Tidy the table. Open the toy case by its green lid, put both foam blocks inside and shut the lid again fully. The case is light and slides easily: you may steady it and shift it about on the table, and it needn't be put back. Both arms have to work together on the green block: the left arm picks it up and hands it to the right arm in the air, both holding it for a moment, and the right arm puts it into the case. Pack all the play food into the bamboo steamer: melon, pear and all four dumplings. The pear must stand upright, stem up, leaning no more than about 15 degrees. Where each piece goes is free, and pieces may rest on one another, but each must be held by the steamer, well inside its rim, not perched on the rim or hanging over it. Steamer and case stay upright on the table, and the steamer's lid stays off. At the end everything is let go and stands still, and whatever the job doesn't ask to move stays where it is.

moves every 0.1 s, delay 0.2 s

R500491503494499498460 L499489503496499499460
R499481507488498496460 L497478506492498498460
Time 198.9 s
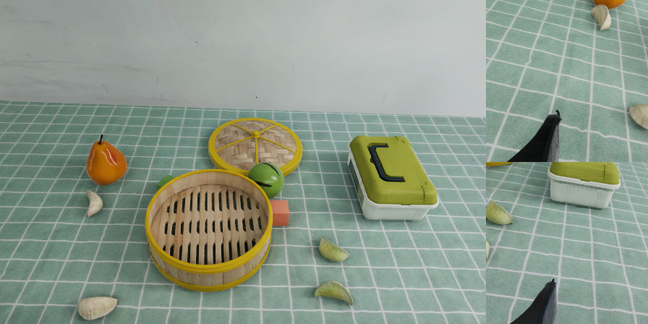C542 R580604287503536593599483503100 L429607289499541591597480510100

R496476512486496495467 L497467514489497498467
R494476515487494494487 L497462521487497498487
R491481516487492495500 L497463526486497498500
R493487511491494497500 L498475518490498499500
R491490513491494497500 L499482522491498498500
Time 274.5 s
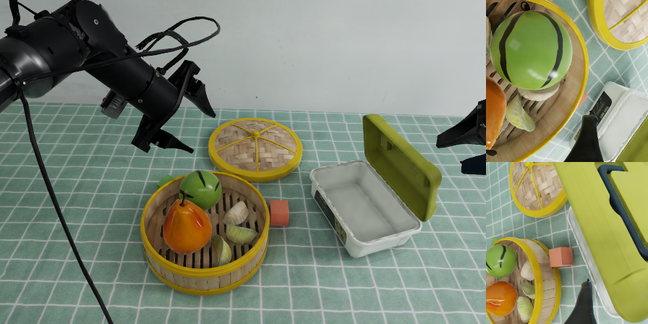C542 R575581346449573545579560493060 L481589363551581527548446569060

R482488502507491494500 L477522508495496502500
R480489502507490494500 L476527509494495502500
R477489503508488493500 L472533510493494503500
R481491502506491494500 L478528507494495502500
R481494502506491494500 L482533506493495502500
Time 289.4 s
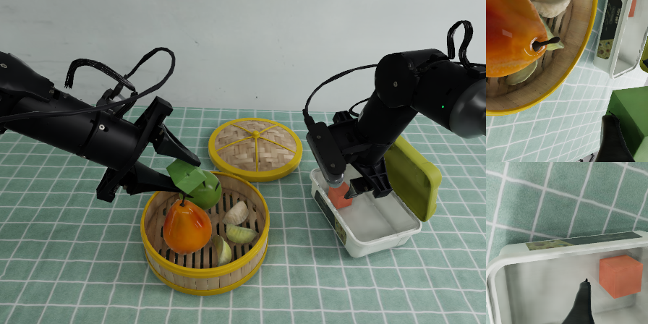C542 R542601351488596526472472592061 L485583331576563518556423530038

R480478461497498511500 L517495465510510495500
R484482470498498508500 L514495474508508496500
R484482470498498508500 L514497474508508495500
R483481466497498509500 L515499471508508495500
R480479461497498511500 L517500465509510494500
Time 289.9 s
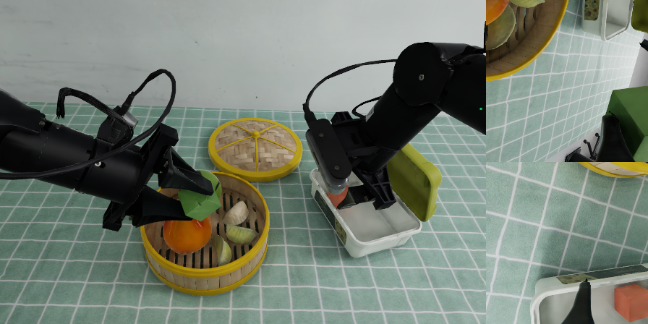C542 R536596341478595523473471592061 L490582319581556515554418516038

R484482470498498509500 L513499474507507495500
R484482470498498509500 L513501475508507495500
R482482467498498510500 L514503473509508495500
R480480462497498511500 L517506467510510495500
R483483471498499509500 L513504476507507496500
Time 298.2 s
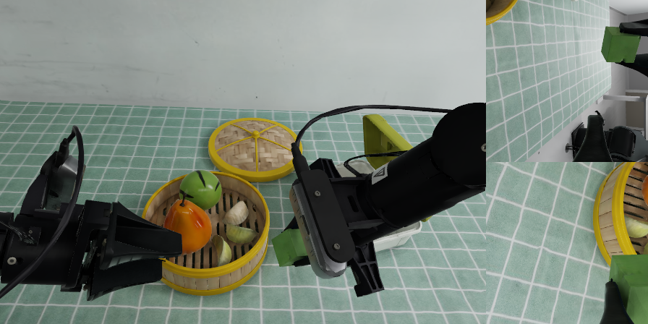C542 R520591314453586518475467591033 L481578300588542524544410494061

R528513531499503487500 L470506512499486503513
R522510522499502491500 L478506508499490502500
R522510521499502490500 L477506509499490502500
R524511524499502489500 L473507511499488502500
R528513530499503487500 L468508513499486502500
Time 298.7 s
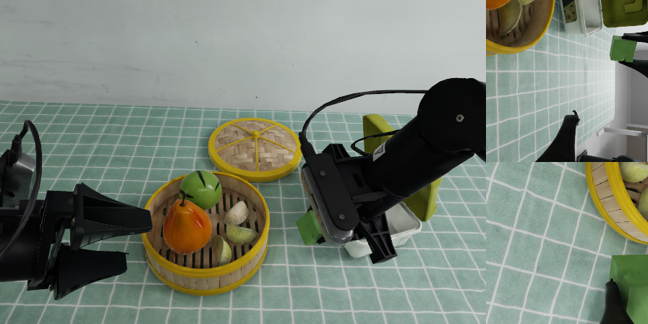C542 R529595324466592519472470591033 L471579305582542538545411501080

R522511521498503491500 L476507508499491502500
R523512521498503490500 L475509509499491502500
R525513524499503489500 L470510511499489502500
R528515529499503487500 L464512515498487501500
R522512520499503490500 L474510511498491501500
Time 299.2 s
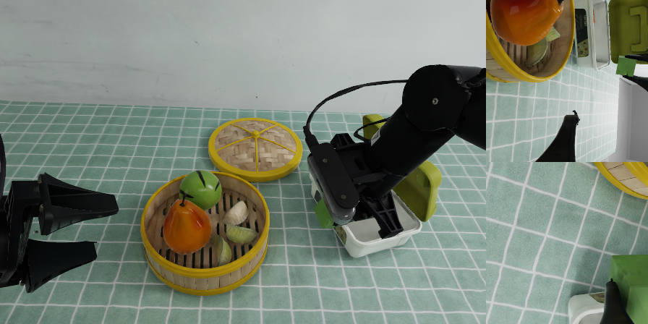C542 R538600335481596519469475592033 L460580310574543552546411508080

R521513518499503491500 L475512510498491500500
R520513518499503491500 L475514511498491499500
R520513519499503491500 L474515512498491499500
R520512517499503491500 L477513511498492499500
R517510513500503493500 L480511510499493499500
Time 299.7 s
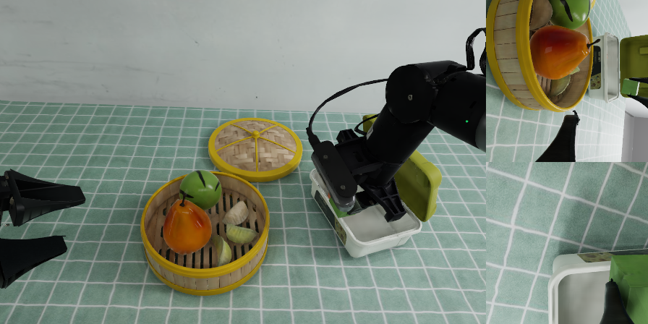C542 R546605344494598519468480593033 L450584315568543560544411514080

R512506507500502496500 L486509507499494499500
R509506506499502497500 L488509506499495500500
R508506506499502497500 L488510505499495500500
R508507506500502496500 L488511506498494500500
R509507504499502496500 L488512506498494500500
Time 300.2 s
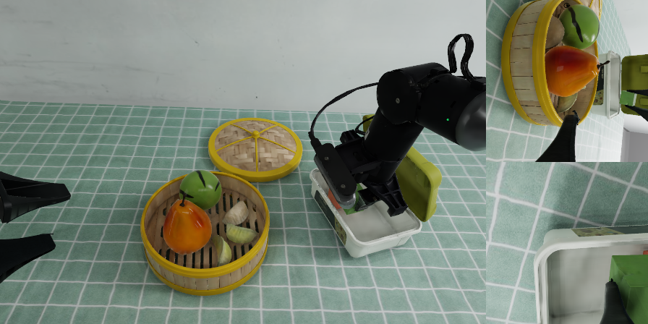C542 R549608347500598519467482593033 L446585317565542563542411516080

R509506504499502497500 L488512506498494500500
R508506505500502497500 L488512506499494500500
R507505504500502497500 L490510505499495501500
R506503502 L492509504499496501500
R504501501 L493507503498497500500
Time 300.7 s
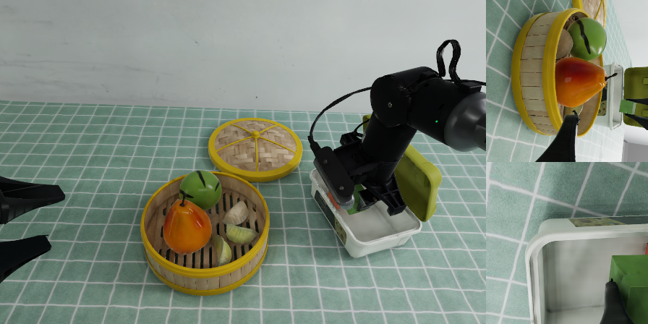C542 R551611349504598519467484593032 L444587318562542566541411518080

R503500500 L494507502498497500500
R503500500 L495506502498498500500
R503500500 L495506502
R502500500 L496505502
R502500500 L497503501
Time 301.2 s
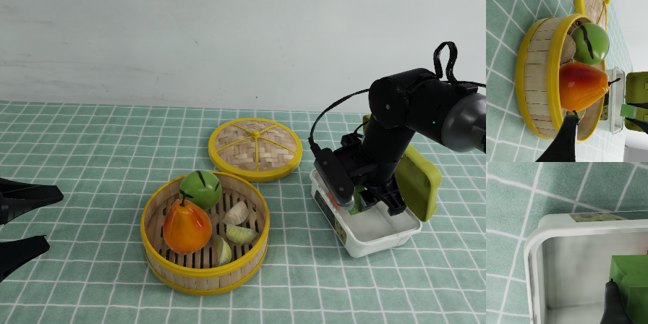C542 R552611349505598519467484593032 L443588318561542567541411520080

L499502500
hold
hold
hold
hold
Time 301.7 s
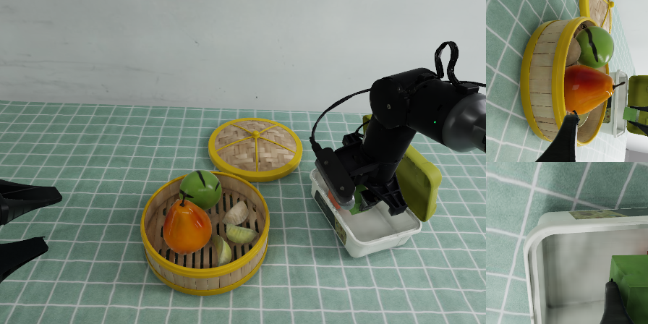C542 R552611349505598519468484593032 L442589319560543567541411521080

R503511501497500499500
R506522503494501499500
R508533504494501498500
R508537505494500499500
R506533505496500499500
R505530504
R502523503
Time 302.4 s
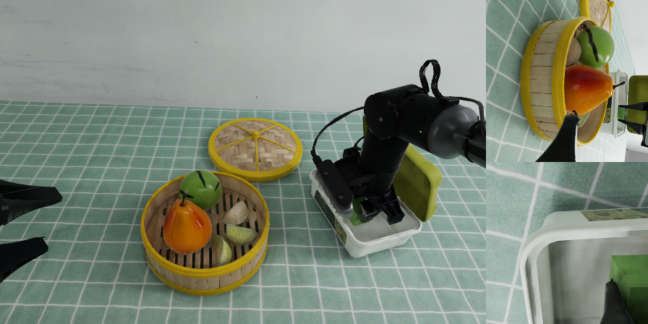C542 R556623351508599510470492595032 L442589319560543567541411521080

R501518503
R501511502500499500518
R501507501500499500518
R500504500499498500511
R500504499
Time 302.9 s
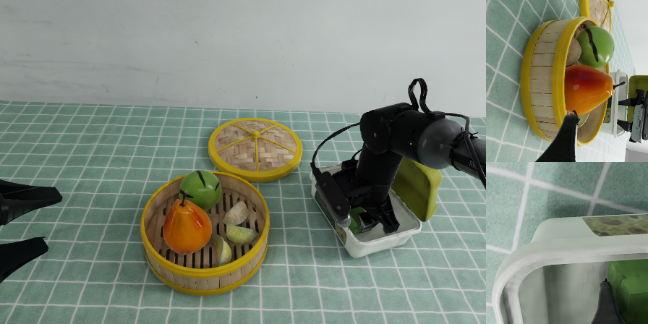C542 R556628351508599510471493595049 L442589319560543567541411521080

R500504499
R499502500
R499502499
hold
R497490498502500501500
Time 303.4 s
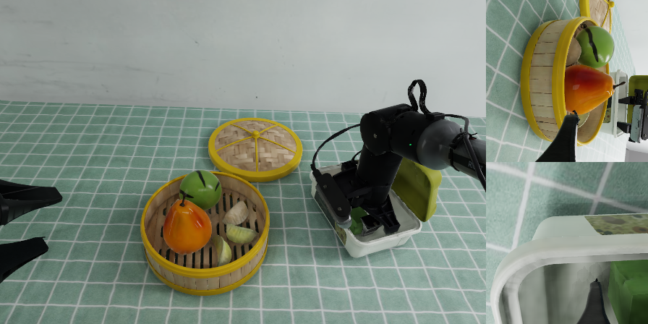C542 R557628351508599510469493595050 L442589319560543567541411521080

R494478496503500501500
R491463494505500502500
R489452492506500503500
R489444492508499503500
R491439492509498504500
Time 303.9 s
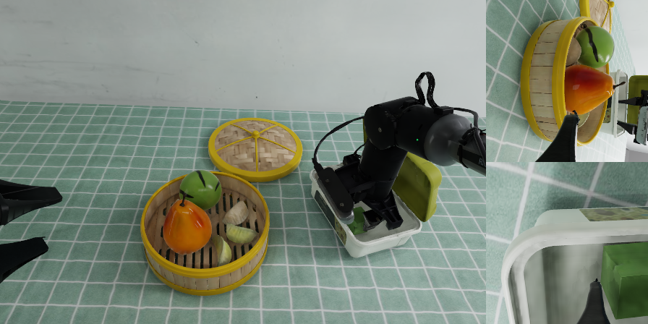C542 R555618351506599516468487594050 L442589319560543567541411521080

R498432497513497505495
R504427502516495505495
R516430510518495505490
R529435516517495504490
R537455519513496502490
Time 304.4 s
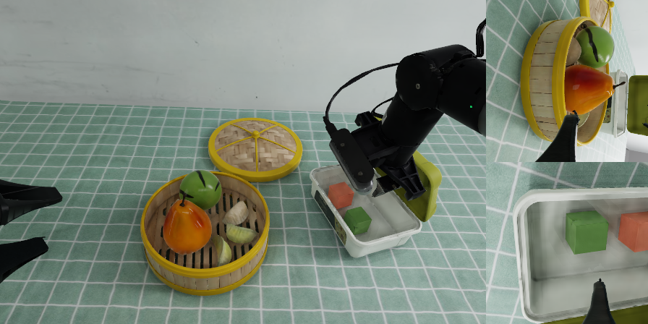C542 R557593352500594534465468588040 L442589319560543567541411521080

R538471520509497501490
R536482520506497501490
R524487516505498501490
R521503515501498501490
R521515515498497501490
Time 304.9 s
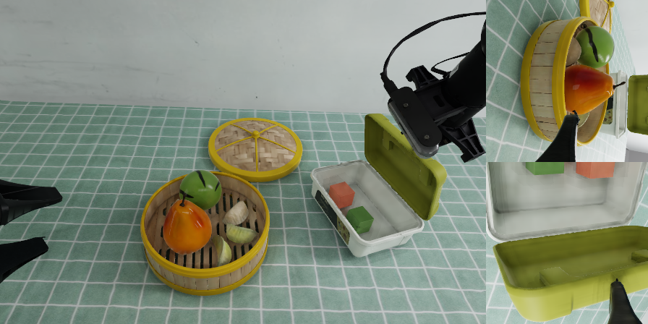C542 R572584359498590543462459583021 L442589319560543567541411521080

R524521518497497502491
R504520509496497502493
R480516499496497502494
R476507496497498502495
R468508492497499502500
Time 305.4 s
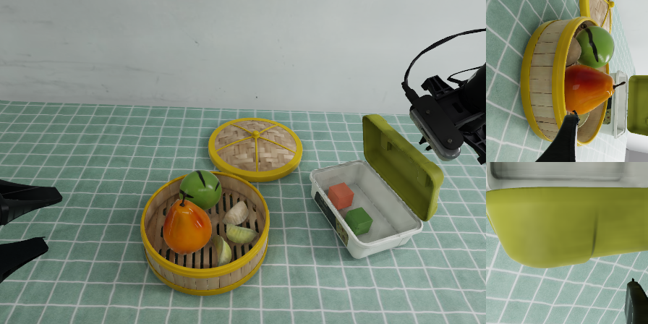C542 R576592363495592538459464583002 L442589319560543567541411521080

R465512489496500501500
R471512490496501500500
R470516490
R470521490
R475517492
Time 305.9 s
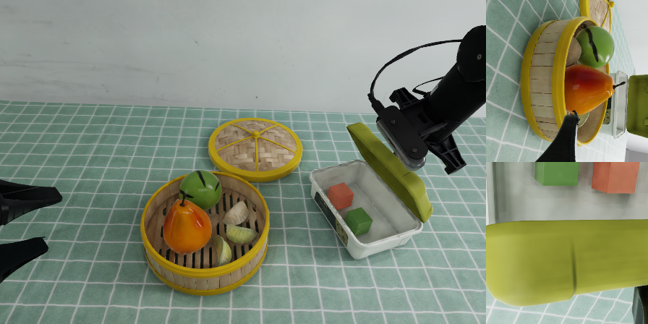C542 R566597360494594533458467585000 L442589319560543567541411521080

R479522492
R480527494
R486522496
R491518497
R493516499
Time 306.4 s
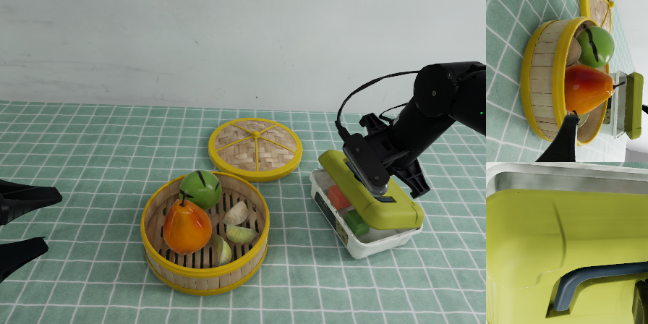C542 R557608356494594533458468585000 L442589319560543567541411521080

R494516499
R495515500
R496509500
R497505500
R497504500
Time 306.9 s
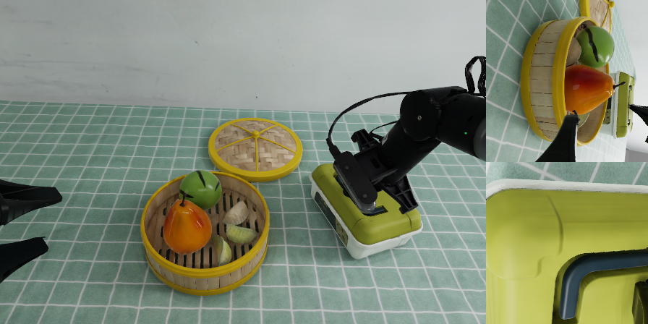C542 R556613356494594534459467585000 L442589319560543567541411521080

R497504500
R497503500
R497504500
R498493499
R499482499
R508468495499503501540
R517455491499506501540
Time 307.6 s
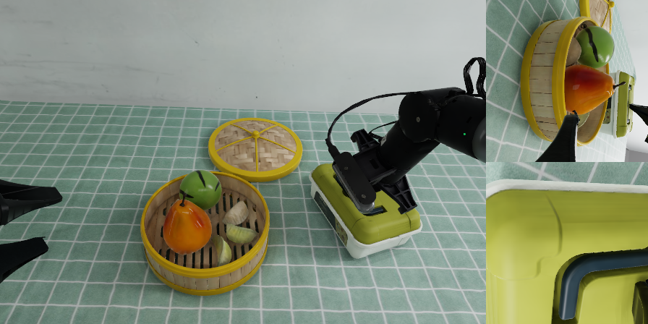C542 R555611356495594534459467585007 L442589319560543567541411521080

R532450483500509501540
R545449479501512500540
R545459480501511500533
R538472481500509500516
R531482483499507500500
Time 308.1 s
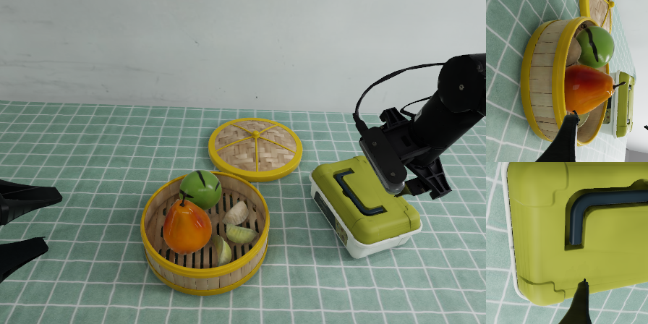C542 R566597352498594535468466589076 L442589319560543567541411521080

R524485485499505500500
R520486487499504500500
R513488490
R511490490
R511492490500502500500
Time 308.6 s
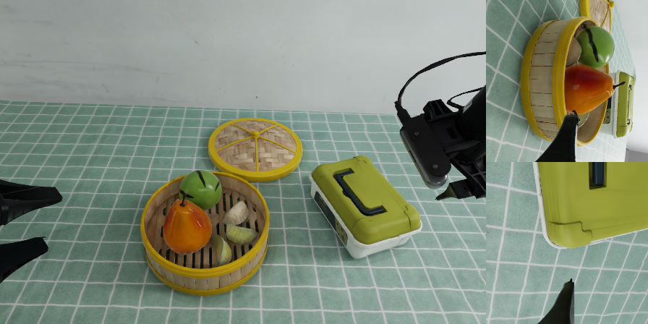C542 R575593347501594535476467591079 L442589319560543567541411521080

R511492490
R511491491
R511491493500502500500
R511491493
R508491494
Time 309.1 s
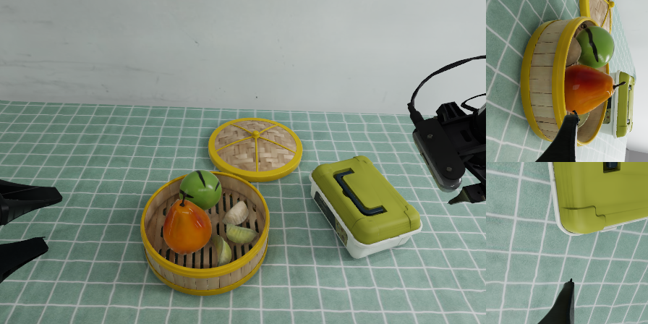C542 R579593345502594534477467592079 L442589319560543567541411521080

R505492494
R503492494
R502492494
R502492495
R502492495
R501493496
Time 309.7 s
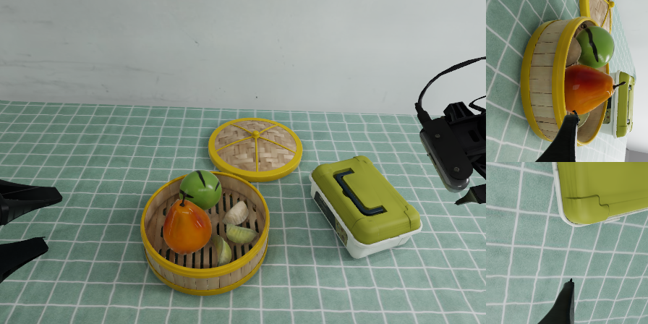C542 R580592345502594534478467592079 L442589319560543567541411521080

R500495498
R500497500
R500498501
R500498502
R500498501
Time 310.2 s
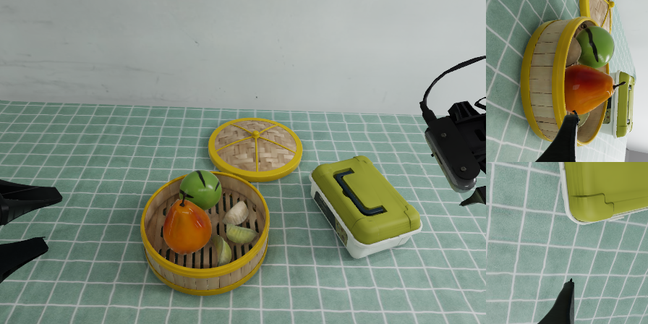C542 R581591343502594533478468592079 L442589319560543567541411521080

hold
hold
hold
hold
hold
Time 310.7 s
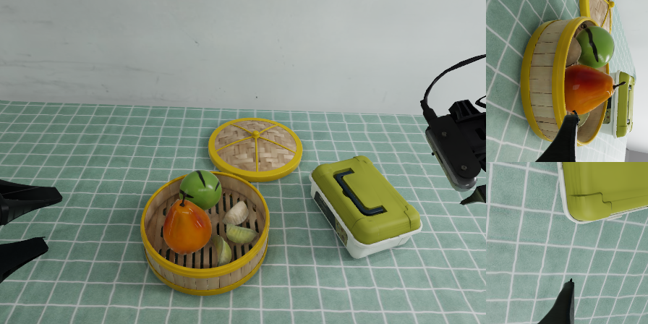C542 R581591344502594534478468592079 L442589319560543567541411521080

hold
hold
hold
hold
hold
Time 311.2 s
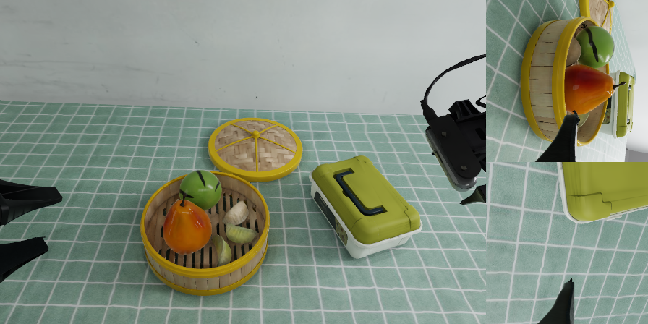C542 R581591344502594534478467592079 L442589319560543567541411521080

hold
hold
hold
hold
hold
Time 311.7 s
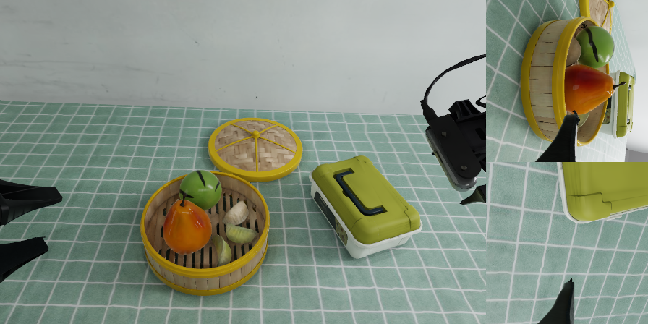C542 R581591344502594534478467592079 L442589319560543567541411521080

done
